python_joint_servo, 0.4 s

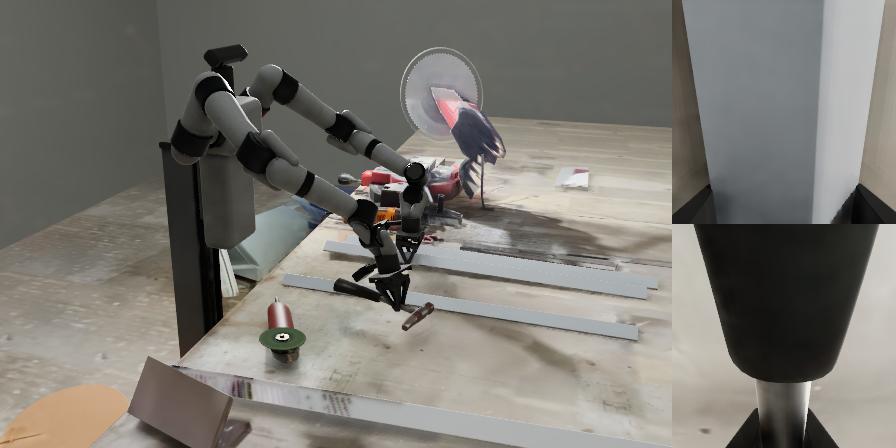R joints -62 28 -79 -62 -53 -22 -44, 540 -190 59, 30 -12 -95, 35 94 -1, 14. L joints -46 28 -50 -60 -79 -64 -40, 476 201 24, 0 2 -100, 1 100 2, 49. Camera 891 -1666 824, -31 89 -34, 94 33 0
right.servo_j([-1.083, 0.485, -1.377, -1.086, -0.921, -0.390, -0.762])
right.gripper.move(0.014)
left.servo_j([-0.810, 0.495, -0.870, -1.040, -1.387, -1.113, -0.693])
left.gripper.move(0.049)

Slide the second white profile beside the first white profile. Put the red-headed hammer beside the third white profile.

right.servo_j([-0.988, 0.209, -1.134, -0.640, -1.201, -0.560, -0.639])
right.gripper.move(0.000)
left.servo_j([-0.799, 0.432, -0.764, -0.932, -1.649, -1.196, -0.494])
left.gripper.move(0.007)
